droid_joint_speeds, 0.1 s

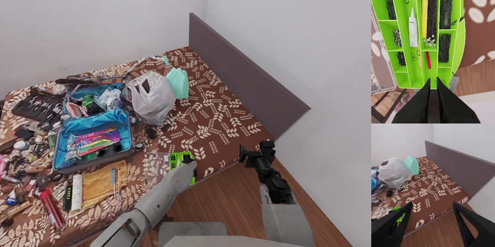R joints 30 -2 -2 125 -5 -27 1, 449 -232 430, 93 2 -37, 1 -100 -4, 89. L joints 9 13 -45 -69 79 41 -56, 427 47 70, 7 4 -100, 9 -100 -3, 13. Torso joints -171. Base. Camera 158 60 1038, 56 0 -83, 0 -100 0

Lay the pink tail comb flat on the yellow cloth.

[0.00, 0.00, 0.00, 0.00, 0.00, 0.00, 0.00, 0.01, 0.07, 0.04, -0.16, 0.14, 0.07, -0.14, 0.04, 0.84, 0.000, 0.000, 0.000, 0.00]
